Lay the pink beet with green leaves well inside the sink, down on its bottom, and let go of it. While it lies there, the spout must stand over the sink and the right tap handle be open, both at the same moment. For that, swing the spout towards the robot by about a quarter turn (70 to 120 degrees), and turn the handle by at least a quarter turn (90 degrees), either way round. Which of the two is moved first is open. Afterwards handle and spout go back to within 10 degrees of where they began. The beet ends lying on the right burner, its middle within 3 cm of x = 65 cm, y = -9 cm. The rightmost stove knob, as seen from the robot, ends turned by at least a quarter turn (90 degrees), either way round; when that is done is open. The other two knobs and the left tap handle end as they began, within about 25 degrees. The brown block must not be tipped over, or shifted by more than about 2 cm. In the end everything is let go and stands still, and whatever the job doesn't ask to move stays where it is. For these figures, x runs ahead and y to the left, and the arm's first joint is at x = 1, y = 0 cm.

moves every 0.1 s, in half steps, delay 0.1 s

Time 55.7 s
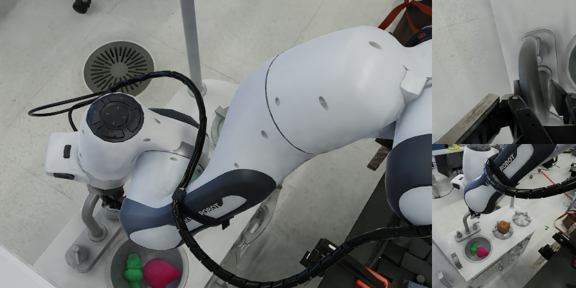C564 R451730336475597506567522429035e560602306

R510490494
R510490494
R510490494
R514494494
R518500494
R522508495
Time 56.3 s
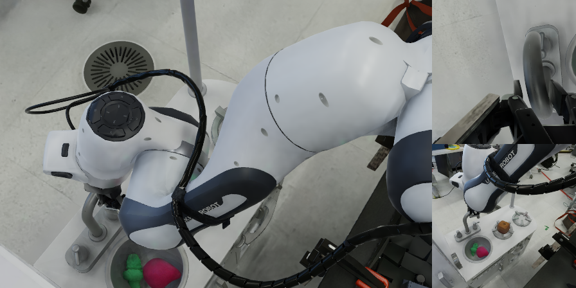C564 R451728335474596507566523429035e560600306

R518510496
R512510498
R506508498
R504506500
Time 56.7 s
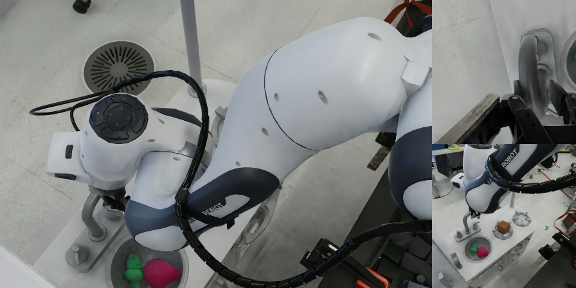C564 R453728335475597507566522429035e560599306

R502506500
R502508500
R500508500
R500508500
R500508500
R500508500
R500508500
R500508500
R500508500
R500506500
R500504498500500498533
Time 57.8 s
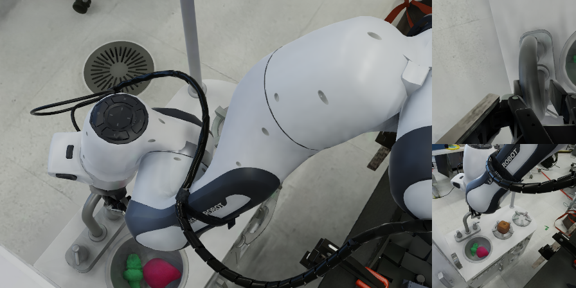C564 R453728335475597507566522429035e560598306

R500502498500500498533
R506478498500500498530
R512456496500500498521
R533434479496516496512
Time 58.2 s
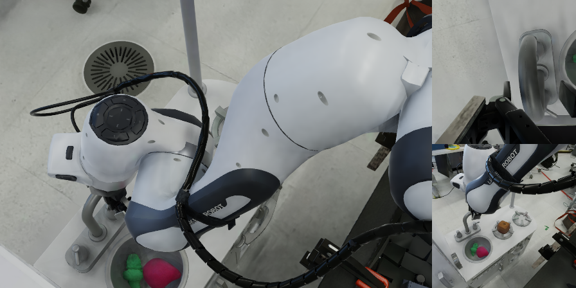C564 R453728335475597507566522429065e559596306

R553416461490532494500
R576440436484554488500
R592468416480570483500
R598510403477580481500
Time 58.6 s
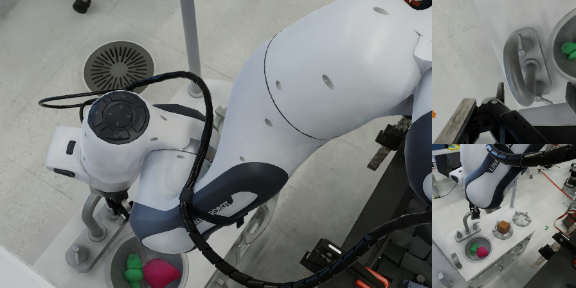C564 R461720327481598506545514412069e558585302

R597544399475586481500
R586582410480580483500
R570610424484574486500
R550630439488564488500
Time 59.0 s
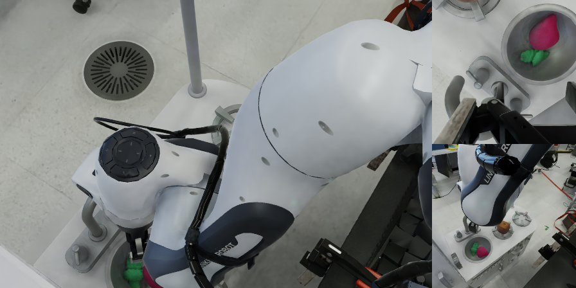C564 R473729315491600503511504401069e556583296

R535648449492556492500
R509616466494538498500
R489582480498524502500
R476544493498512504500
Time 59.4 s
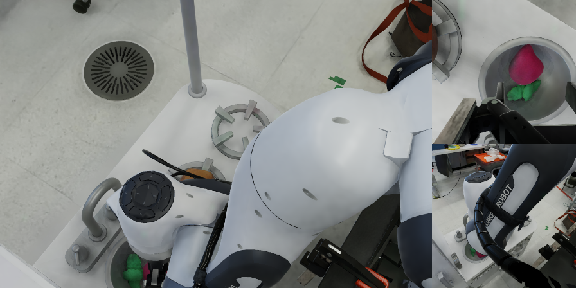C564 R481747308497600502489501401069e554592291

R470518497498506504500
R472506497496504504500
R478504495
R484508492
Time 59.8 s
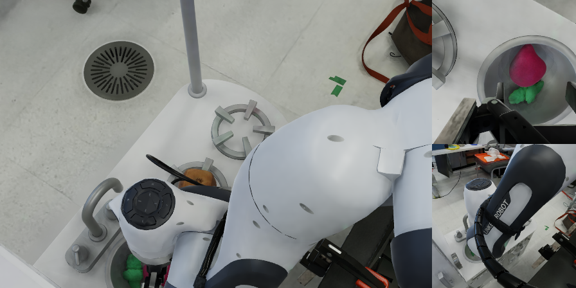C564 R479748309496600502486502401069e554596291

R486510492
R488510492
R488510492
R488510492
R488510492
R488510492
R488510492
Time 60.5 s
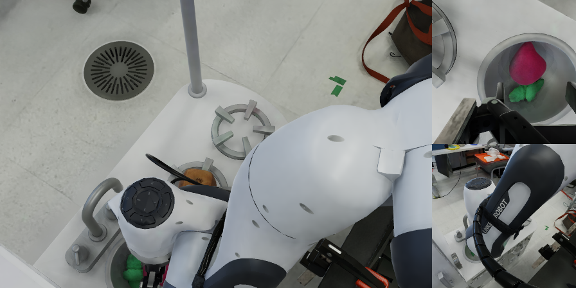C564 R478748309495600502485501401069e554596291

R492508492
R496506492
R498502490
R498500490
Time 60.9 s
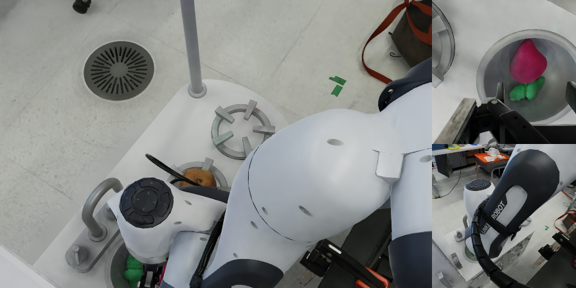C564 R478749309495600502484501401069e555598291

R498500490
R500500490
R500500490
R500500490
R500500490
R500500490
R500500492
R500500492
R500500496
hold
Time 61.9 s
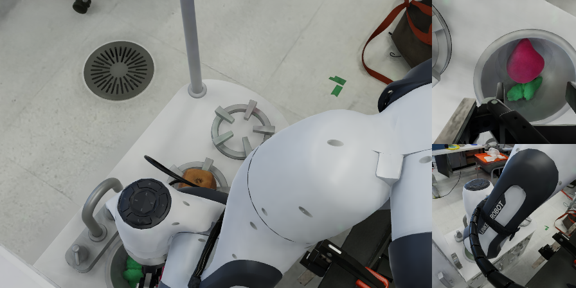C564 R477749308495600501484500401069e555598290

hold
hold
R502522498500500502500
R504542498500502506500
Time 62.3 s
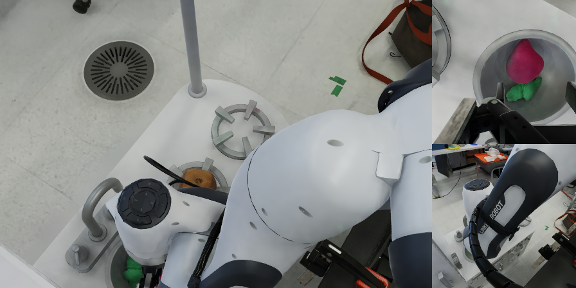C564 R477749308495600501485500401069e555599290

R506576498502506510500
R504600498502508516500
R500608500503508520500
R494604500505508520500
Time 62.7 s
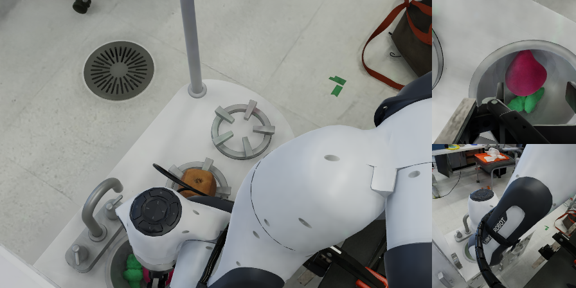C564 R480760307492600501483500401069e556607290

R486586502505508520500
R478566505505506522500
R476542505502506518500
R480528505502506514500
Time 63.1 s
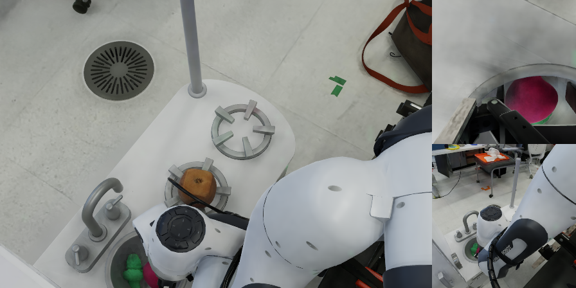C564 R479771308484599503482500402069e560620289

R486518502502506510500
R492514502500506508500
R496510502500504506500
R500508500500504504500
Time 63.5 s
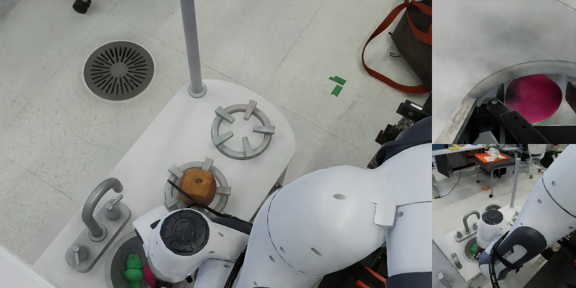C564 R478772308482598503482500402069e561623289

R500506500500504504500
R502506500
R502506500
R502506500
R502506500
R502506500
R502506500
R502506500
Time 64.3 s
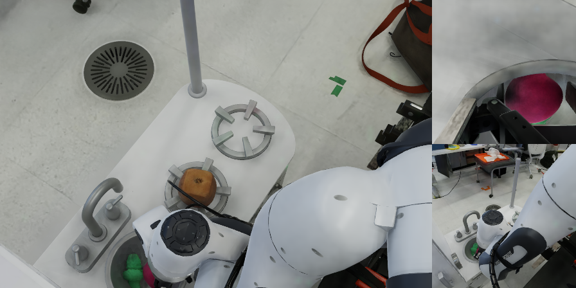C564 R478773308481598503481500402069e561624289

R504506500
R504504500
R504504500
R506504500
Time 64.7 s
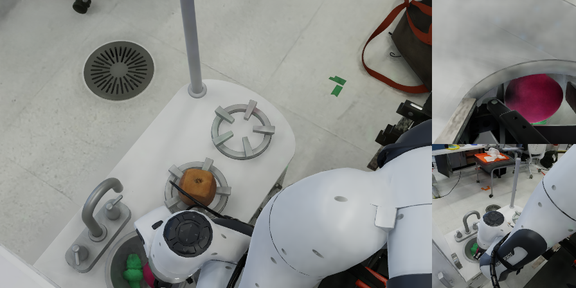C564 R477773308480598503481500402069e561624289

R506504500500502500460
R506504500500502500460
R504504500500502500460
R504500500500500498460
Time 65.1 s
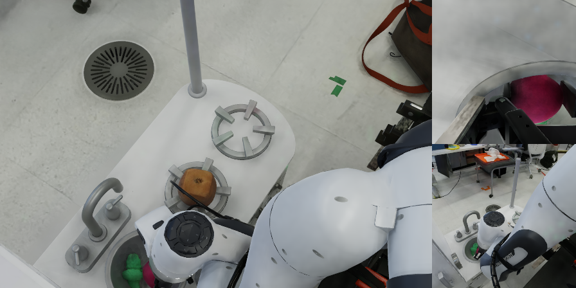C564 R477773309480598504480500402052e562625289

R500500500500500500500
hold
hold
R500500500500500500514
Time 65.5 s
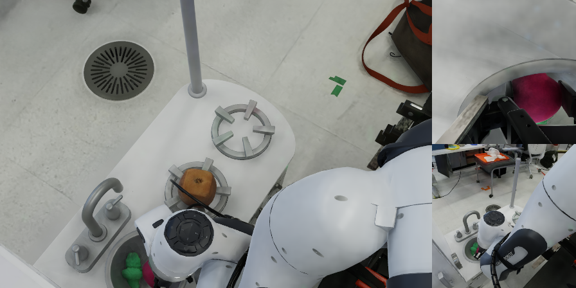C564 R477773309480598504480500402052e562624289

R496494500500500500460
R492488502500500500460
R486472502500500500460
R482458502500500500460
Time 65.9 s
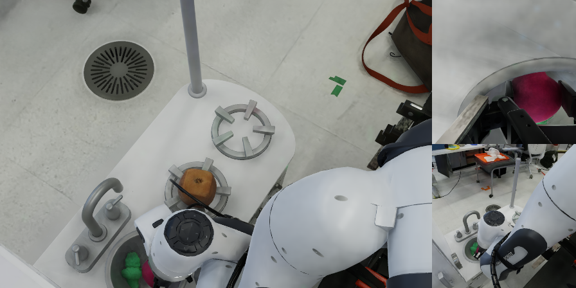C564 R477772309480598504480500402052e561623289

R480428505500500500460
R482402502500500498460
R492366502
R502336502
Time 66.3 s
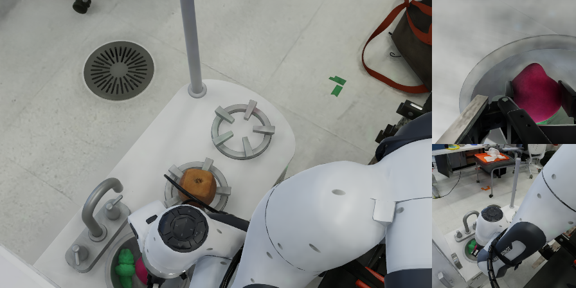C564 R473766310479598504480500402052e559617290

R514314504
R524300507500502496490
R559314532498514494490
R588332560498526492490
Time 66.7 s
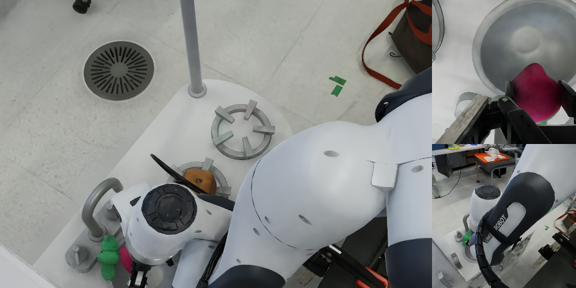C564 R469743312477597505478500402052e555597292

R617376599498542492490
R633412629500554494490
R640442642500560494490
R636460645500564496490
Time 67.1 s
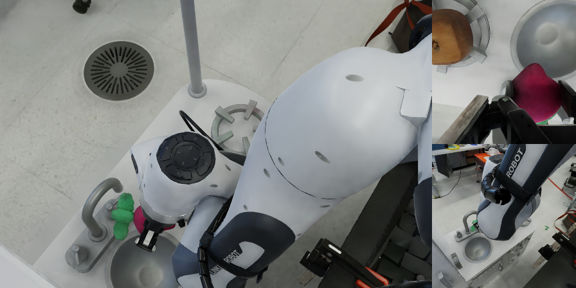C564 R485731332481598510453499412052e557580298

R628468643500564498490
R618468641500564498490
R612466641500564500490
R608466641500564500490
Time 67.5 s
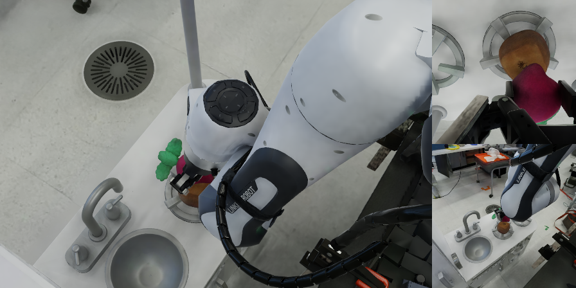C564 R499731352485598514430500429052e560577305

R606472639500564500490
R604478635498564500490
R591512616498556498490e525514551
R575546598496548498490
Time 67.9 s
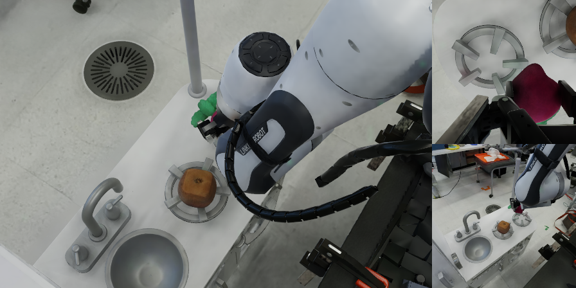C564 R514730374490598519411500454052e564579313

R546582565498534498490
R525610541498520498490
R507592522500510498490
R494564514
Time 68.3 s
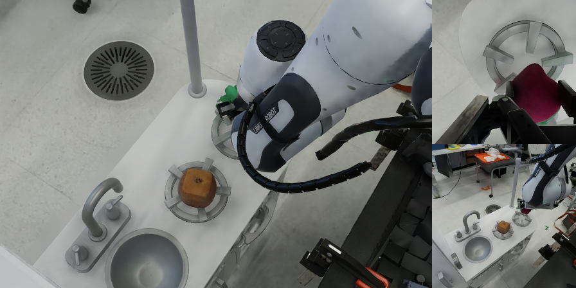C564 R522744380493598518405500467052e566588318

R488526514
R486500516
R488488516
R494484514
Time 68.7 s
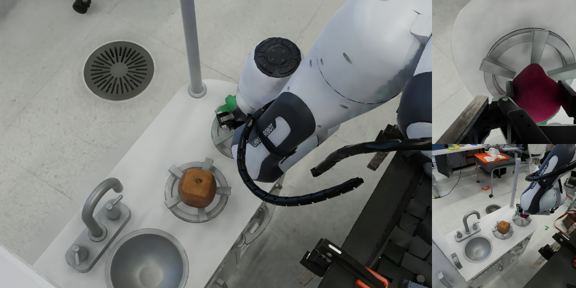C564 R520748381493598519405499468052e566595318

R498486510
R502488508
R504488508
R504488508
R504488508
R504490508
R504488508
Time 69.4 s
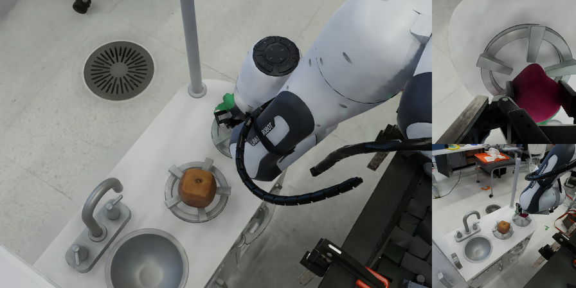C564 R520747381492598519405499468052e566595318

R504490508
R504490506
R504490506
R504490506
R504490506
R504490506
R502490504
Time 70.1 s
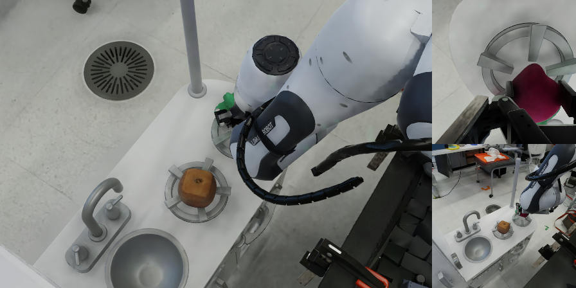C564 R520747382493598519405499468052e566595318

R502490502
R500492498
R500492498
R500492496
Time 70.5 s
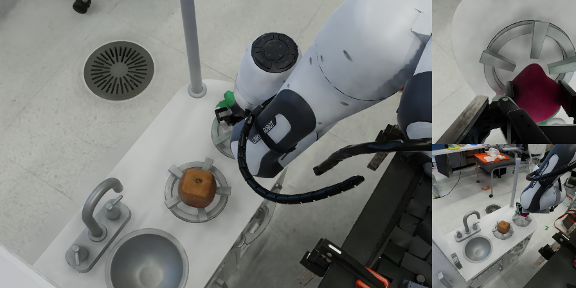C564 R520747383493598519405500468052e566595318

R500492496
R500492496
R500492496
R500506496
R500518496
R500532498
R498546500
R498546502
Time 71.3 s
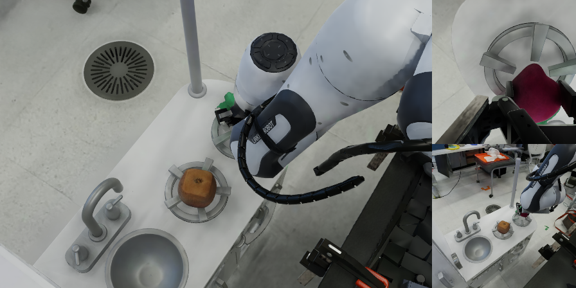C564 R521749382494598518405500468052e566596318

R498542504
R496530504
R496520506
R494514508
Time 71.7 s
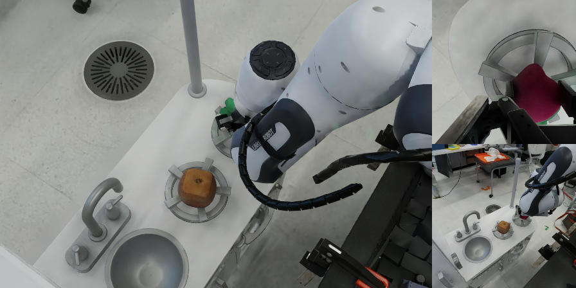C564 R521752381494598518405500468052e566599318

R496510506
R498510506
R498512504
R500512504
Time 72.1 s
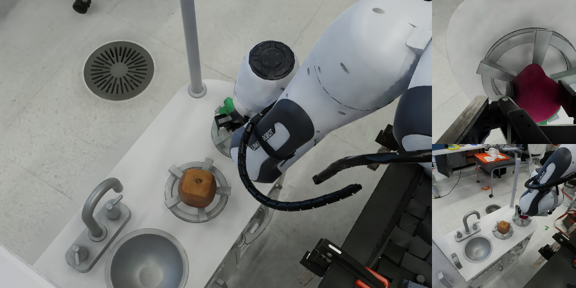C564 R520752382494598518405500468052e566600318

R500512504
R500512504
R500512504
R500512504
R500512504
R498508504
R498504504
R498502504
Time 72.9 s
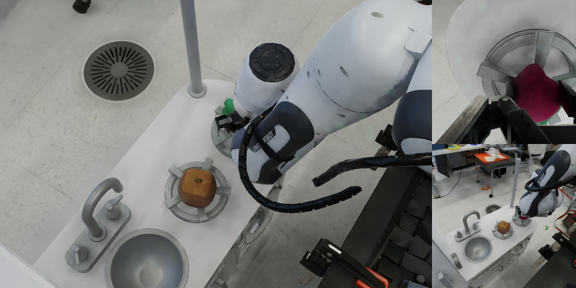C564 R520753382494598519405500468052e567601318

hold
hold
hold
R498500502500500502524
R498500502500500502524
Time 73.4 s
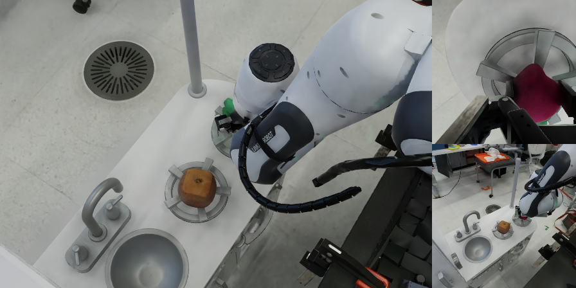C564 R520754382494598519405500468052e567601318

R498500502500500502524
R498500500500500502517
R498500500500500502508
hold
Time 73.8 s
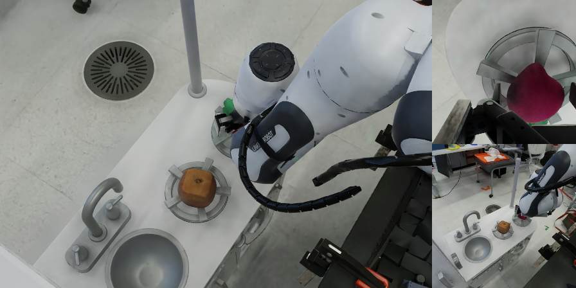C564 R520753382494598519405500468076e567601318

hold
hold
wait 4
R500476498
R500454498
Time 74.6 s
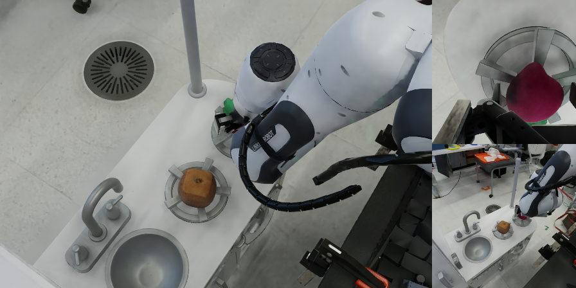C564 R520753383493598519405499468076e567600319

R506418496498506500500
R512386488494514500500
R527392475484540502493
R541408461476562505493
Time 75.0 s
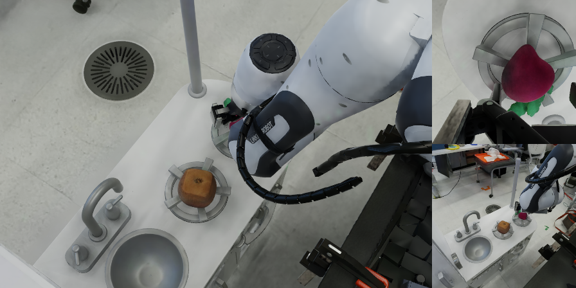C564 R518744385491598520404497474074e567594319

R555442445468582507489
R560468438464592507494
R560484436468600509486
R556490439470602509491
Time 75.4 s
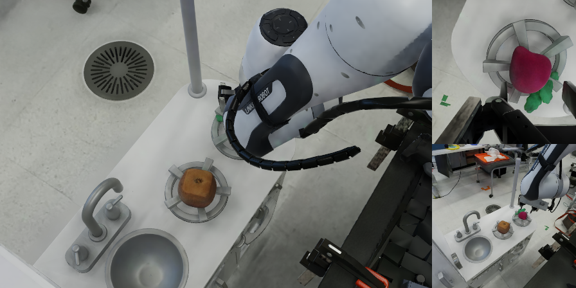C564 R524739381492599511402490517060e567585320

R554490439476604507482
R550486439480606507489
R548486441482606506480
R547486443484606506488
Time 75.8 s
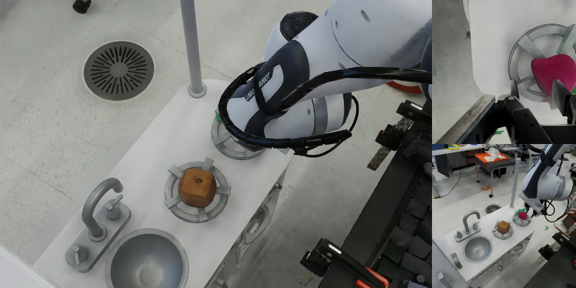C564 R530741375491599506425489565041e568584321

R547492445488606504478
R549496447488608504488
R549500449490606504480
R547502451490602504489
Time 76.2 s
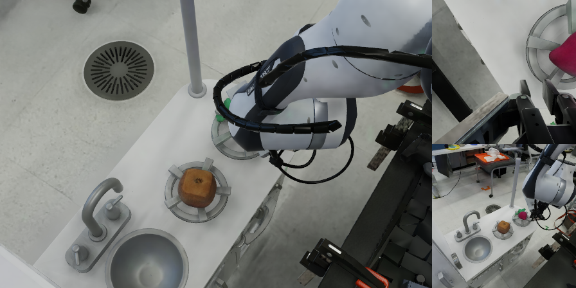C564 R536743369490599505475493597015e568583320

R543506455490594506487
R541510461490588506495e517496522
R539514465490582506494
R541516469490580506500
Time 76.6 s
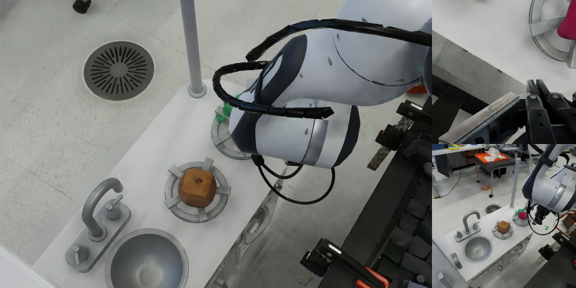C564 R540745364489599506513496599006e569584322

R539518469492578506495
R535520469492576506500
R525516477494560506500
R518514486494544504500
